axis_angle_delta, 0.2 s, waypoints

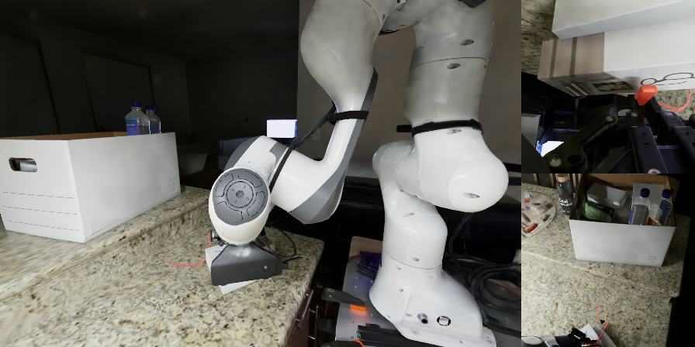R 395 99 108, 44 -65 -62, 82 57 -2, 12. Camera 109 525 407, 44 -87 -24, -89 -45 -2

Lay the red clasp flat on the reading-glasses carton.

position: 0.0 0.1 -0.7; rotation: 0.36 -0.78 -0.51 1.3; gripper: 0.0
